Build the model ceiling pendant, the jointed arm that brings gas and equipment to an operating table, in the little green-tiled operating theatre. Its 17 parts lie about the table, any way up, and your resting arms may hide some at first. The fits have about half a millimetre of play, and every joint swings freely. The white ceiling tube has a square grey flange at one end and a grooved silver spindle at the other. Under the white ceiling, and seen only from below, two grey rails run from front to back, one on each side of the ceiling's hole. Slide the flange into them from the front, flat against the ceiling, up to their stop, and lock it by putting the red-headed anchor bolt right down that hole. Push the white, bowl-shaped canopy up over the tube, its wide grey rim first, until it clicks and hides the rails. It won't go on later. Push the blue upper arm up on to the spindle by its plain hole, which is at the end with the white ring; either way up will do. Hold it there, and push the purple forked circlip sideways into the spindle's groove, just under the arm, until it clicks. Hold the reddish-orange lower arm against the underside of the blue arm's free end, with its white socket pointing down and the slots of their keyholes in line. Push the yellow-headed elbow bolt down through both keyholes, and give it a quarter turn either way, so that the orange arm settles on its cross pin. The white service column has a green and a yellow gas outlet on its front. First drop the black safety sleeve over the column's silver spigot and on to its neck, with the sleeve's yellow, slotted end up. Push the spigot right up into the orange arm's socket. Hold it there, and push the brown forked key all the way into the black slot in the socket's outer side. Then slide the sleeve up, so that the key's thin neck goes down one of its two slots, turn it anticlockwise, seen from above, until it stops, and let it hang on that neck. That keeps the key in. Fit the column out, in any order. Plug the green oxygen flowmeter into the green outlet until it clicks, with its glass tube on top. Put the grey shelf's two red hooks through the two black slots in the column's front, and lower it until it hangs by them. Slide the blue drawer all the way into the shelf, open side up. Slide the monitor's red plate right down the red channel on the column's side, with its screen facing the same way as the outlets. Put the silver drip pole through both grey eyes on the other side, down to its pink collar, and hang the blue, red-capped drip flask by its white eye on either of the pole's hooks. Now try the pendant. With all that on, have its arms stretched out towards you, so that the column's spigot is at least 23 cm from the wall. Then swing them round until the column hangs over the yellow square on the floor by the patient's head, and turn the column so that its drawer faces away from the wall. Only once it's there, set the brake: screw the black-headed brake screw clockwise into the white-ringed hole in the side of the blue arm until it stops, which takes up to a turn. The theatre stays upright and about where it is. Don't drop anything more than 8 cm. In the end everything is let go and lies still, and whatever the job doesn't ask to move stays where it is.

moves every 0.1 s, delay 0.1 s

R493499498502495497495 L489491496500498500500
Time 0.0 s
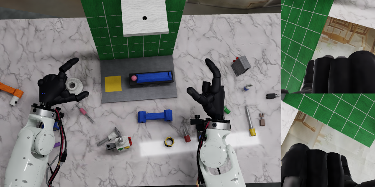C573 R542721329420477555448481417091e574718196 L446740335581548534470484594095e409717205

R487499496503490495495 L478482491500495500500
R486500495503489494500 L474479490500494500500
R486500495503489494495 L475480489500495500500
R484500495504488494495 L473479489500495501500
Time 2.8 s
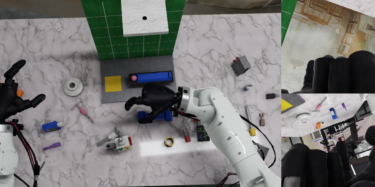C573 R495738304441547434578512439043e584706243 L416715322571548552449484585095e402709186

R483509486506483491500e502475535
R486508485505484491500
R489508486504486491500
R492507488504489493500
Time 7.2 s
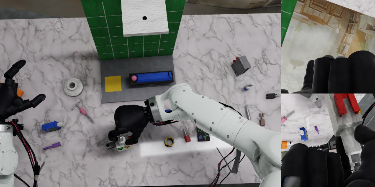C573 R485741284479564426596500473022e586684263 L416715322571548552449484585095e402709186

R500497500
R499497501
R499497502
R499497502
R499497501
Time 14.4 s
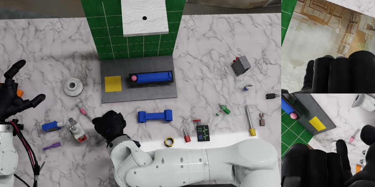C573 R474753296491599505533508406035e572696262 L416715322571548552449484585095e402709186

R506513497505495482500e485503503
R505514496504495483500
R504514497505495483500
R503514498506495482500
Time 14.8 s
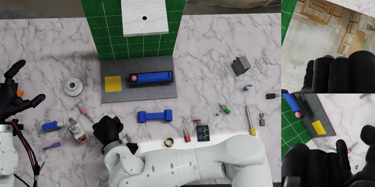C573 R476758294514598513542506409035e565695265 L416715322571548552449484585095e402709186

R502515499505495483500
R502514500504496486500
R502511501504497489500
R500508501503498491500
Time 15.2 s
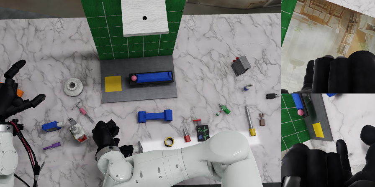C573 R476763293532592521548503412035e557695267 L416715322571548552449484585095e402709186

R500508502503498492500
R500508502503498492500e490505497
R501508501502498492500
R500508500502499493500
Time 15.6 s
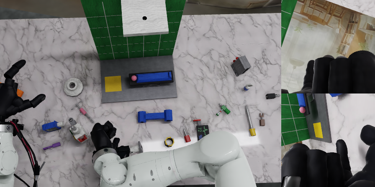C573 R476766294541588525551500414035e553696267 L416715322571548552449484585095e402709186

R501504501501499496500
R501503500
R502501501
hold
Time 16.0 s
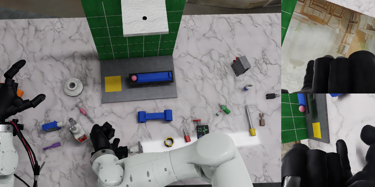C573 R476767294544586526552499415035e552696267 L416715322571548552449484585095e402709186

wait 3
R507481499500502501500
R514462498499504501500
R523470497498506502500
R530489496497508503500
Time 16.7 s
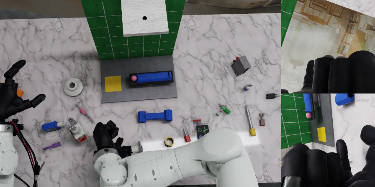C573 R481757293544587523548499412035e556693268 L416715322571548552449484585095e402709186

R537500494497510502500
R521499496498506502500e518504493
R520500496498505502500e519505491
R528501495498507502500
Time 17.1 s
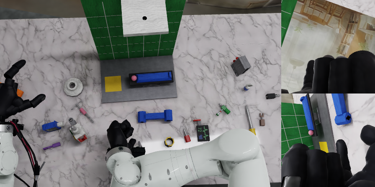C573 R493758292544588515539496408035e566692267 L416715322571548552449484585095e402709186

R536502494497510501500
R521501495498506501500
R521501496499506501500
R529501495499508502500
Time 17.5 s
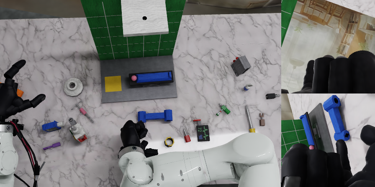C573 R504758291545589508529494404035e574692264 L416715322571548552449484585095e402709186

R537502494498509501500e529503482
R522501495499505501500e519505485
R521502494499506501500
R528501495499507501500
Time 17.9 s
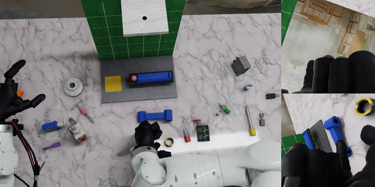C573 R515759289544590503520493402035e583692259 L416715322571548552449484585095e402709186

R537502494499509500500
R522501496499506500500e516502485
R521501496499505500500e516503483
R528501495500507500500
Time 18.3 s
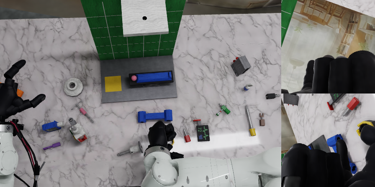C573 R526759288544590497510492401035e590691254 L416715322571548552449484585095e402709186

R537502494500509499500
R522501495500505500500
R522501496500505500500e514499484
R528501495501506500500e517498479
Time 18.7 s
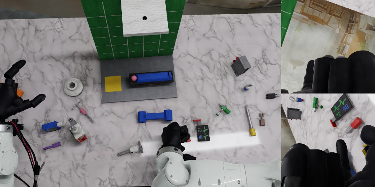C573 R538760287545589494502492400035e597689249 L416715322571548552449484585095e402709186

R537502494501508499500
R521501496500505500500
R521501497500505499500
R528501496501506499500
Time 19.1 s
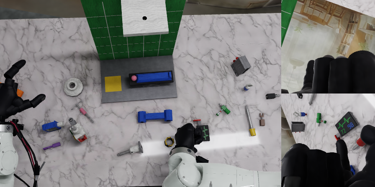C573 R549760285545589490493493401035e604687242 L416715322571548552449484585095e402709186

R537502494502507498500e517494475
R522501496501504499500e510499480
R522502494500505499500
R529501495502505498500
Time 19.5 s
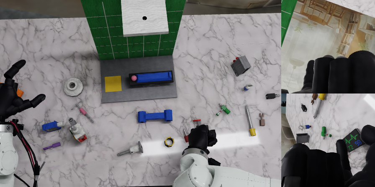C573 R560761284546588488485495401035e609684236 L416715322571548552449484585095e402709186

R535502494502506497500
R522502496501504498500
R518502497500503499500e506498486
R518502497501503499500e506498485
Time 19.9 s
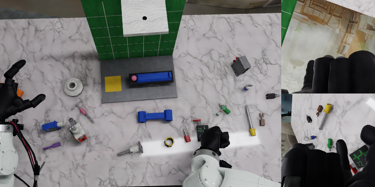C573 R570761283548587488480497402035e612681232 L416715322571548552449484585095e402709186

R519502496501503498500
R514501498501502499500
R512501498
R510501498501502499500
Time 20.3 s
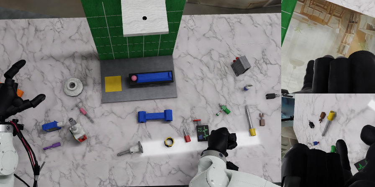C573 R577761282549586487477498403035e614680228 L416715322571548552449484585095e402709186

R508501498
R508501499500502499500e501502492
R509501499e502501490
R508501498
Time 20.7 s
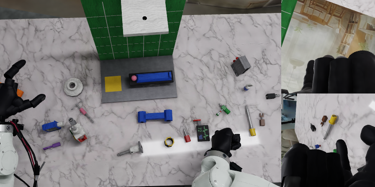C573 R580762282549586487475499403035e614679226 L416715322571548552449484585095e402709186

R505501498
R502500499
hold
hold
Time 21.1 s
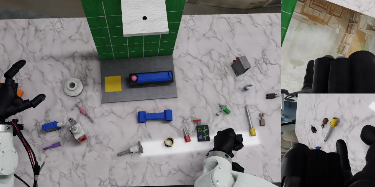C573 R581762281550586486475499403035e615679225 L416715322571548552449484585095e402709187

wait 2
L515500500500503495490
L530499499500506490490
L535499499500506489500
L535498499500506489496
L537498498500506488495
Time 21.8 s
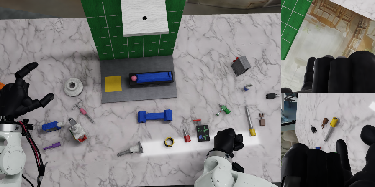C573 R581762281550586486475499403035e615679225 L428715322581537546454491588084e405711188

L538499498500506488500
L538499497499507489494
L538498497499507490494
L539498497499507490500
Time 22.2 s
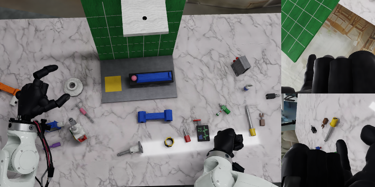C573 R581762281550586486475499403035e615679225 L442715321589525538461498592074e410714189

L526498498499504493500
L525500496499505494493
L531501495498506493493
L538501494498507492500
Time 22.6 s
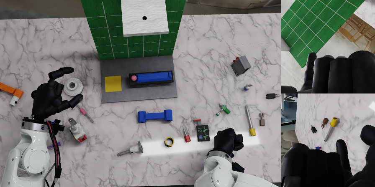C573 R581762281550586486475499403035e615679225 L454715320594516531468504595067e413716190

L524501496499504495500
L524502495498505496493
L530504492497506496493
L537505490496507496500
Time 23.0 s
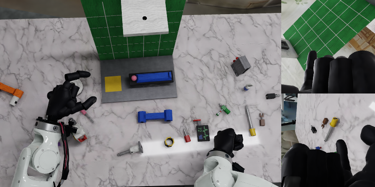C573 R581762281550586486475499403035e615679225 L465716318597511524475508597060e416717191

L524503494497505497500
L523504492497505499493
L527508489496506500492
L534510485495507499500
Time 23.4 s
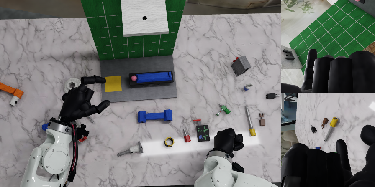C573 R581762281550586486475499403035e615679225 L476718314598510515483514598052e418718192

L522506491497505499500
L519509489497505502494
L521515485495505505494
L527519480493507505500
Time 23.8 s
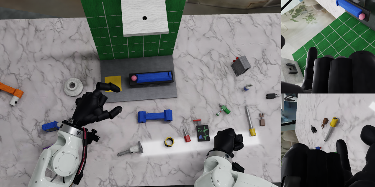C573 R581762281550586486475499403035e615679225 L485723310599513508490519598045e418718192

L518512487496505503500
L512515487496504505500
L512522482493504508500
L514525479492505509500
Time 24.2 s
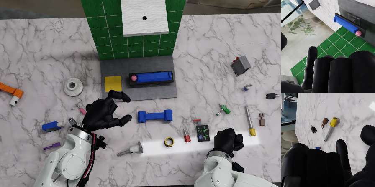C573 R581762281550586486475499403036e615679225 L491730304598521500494527596045e417718191

L510526479493505510495
L505528479493504512495
L504525481494503510500
L501525482494503510500
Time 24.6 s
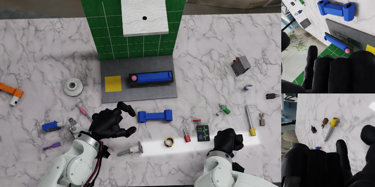C573 R581762281550586486475499403036e615679225 L494741296593535492494535593040e415717190

L497529481494502512500
L496527483494502511500
L495527482494502510500
L492529484494502511500
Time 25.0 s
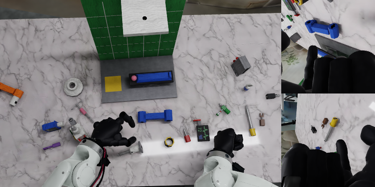C573 R581762281550586486475499403036e615679225 L492751290587548487491542590040e412715190

L491529484494501511500
L495519490497501507500
L496515492498501505500
L494516492497501506500
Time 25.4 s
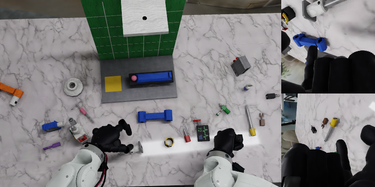C573 R581762281550586486475499403036e615679225 L489760285581557483487545588040e410715190

L494515492497500506500
L496512494498500504500
L497510494498500503500
L497509495498500503500
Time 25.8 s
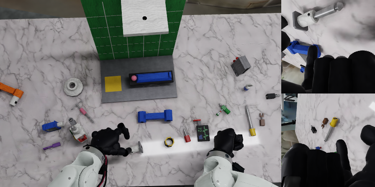C573 R581762281550586486475499403036e615679225 L487765283577561481484547587040e409714190

L498508495498501503500
L497508496499501503500
L497507497499500503500
L497506497
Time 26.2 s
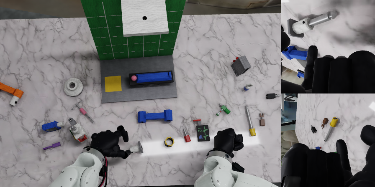C573 R581762281550586486475499403036e615679225 L486767281574564479482548586040e409714190

L499504498
L500502499
hold
hold
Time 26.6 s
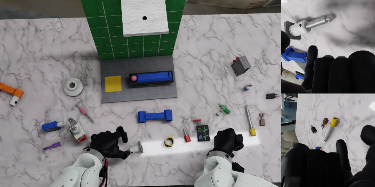C573 R581762281550586486475499403036e615679225 L486768281574564479482549585040e410714190

hold
L506508499500500501500
L511513499
L513513499
L510510500
L508508500
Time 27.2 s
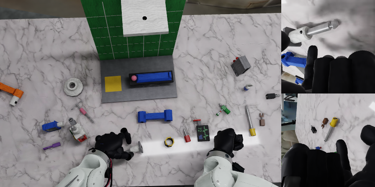C573 R581762281550586486475499403036e615679225 L490773280574564479481549585040e412716191

L504505501
L504503501500500501500
L504504501
L506505500
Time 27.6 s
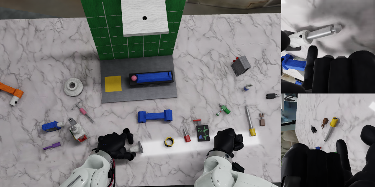C573 R581762281550586486475499403036e615679225 L492775280573565479481549585040e414717191

L505505500
L503504501500500500489
L501504501500500500489
L500502501500500500469
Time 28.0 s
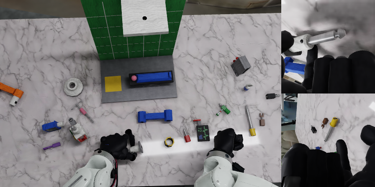C573 R581762281550586486475499403036e615679225 L493777280573565479481549585028e415717192

L501500501500500500474
L501500501500500500482
L501500501500500500482
L500500501500500500482
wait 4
L500489500
L500477500
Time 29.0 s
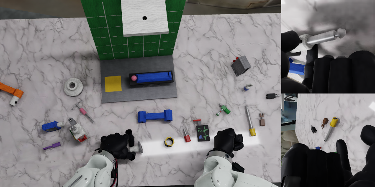C573 R581762281550586486475499403036e615679225 L493776280573565478481550585023e415717192

L500470501
L500470500
L500482500
L500493501
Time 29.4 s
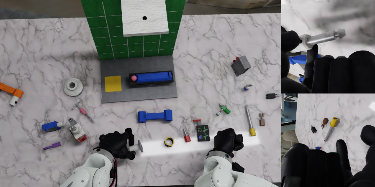C573 R581762281550586486475499403036e615679225 L493766280573565479481549585023e413716192

hold
hold
L501486511505498494490
L504472521509495488490
L504466526510494485490
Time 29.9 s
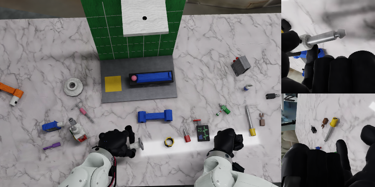C573 R581762281550586486475499403036e615679225 L494761285578560485482545588023e414717191

L505467525510494485490
L504468526510493485490
L505468526510493485490
L504468526510494485490
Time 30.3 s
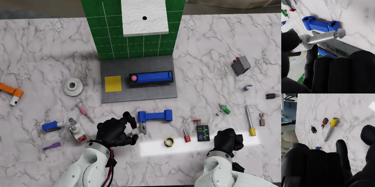C573 R581762281550586486475499403036e615679225 L496747295590543500483535592023e419718189

L504468526510494485490
L504468527510493485490
L504467527510494485490
L504467527510494485490
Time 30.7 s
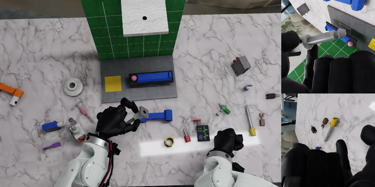C573 R581762281550586486475499403036e615679225 L498733305597522512482525595023e426720190

L504467528510493485490
L505467527510494484490
L506467527510494484490
L505468528510493485490
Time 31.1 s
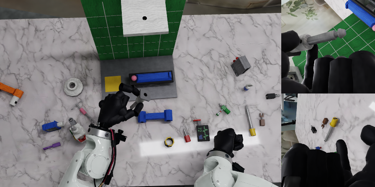C573 R581762281550586486475499403036e615679225 L500720316597499523478514596022e435722195

L506467528510494485490
L505467528511494485490
L505466528511494484490
L506467527510494484490
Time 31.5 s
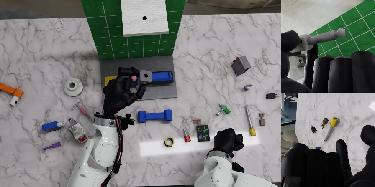C573 R581762281550586486475499403036e615679225 L502707327592474529472505596022e445723204

L506467527510494485490
L505467529509494485490
L505467530509495486490
L503473530506497491490
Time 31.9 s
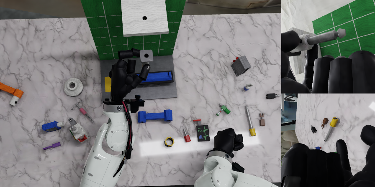C573 R581762281550586486475499403036e615679225 L503693337582452530464498593022e454722215

L500480530502499496490
L498489518e495497520
L499495506e493500509
hold
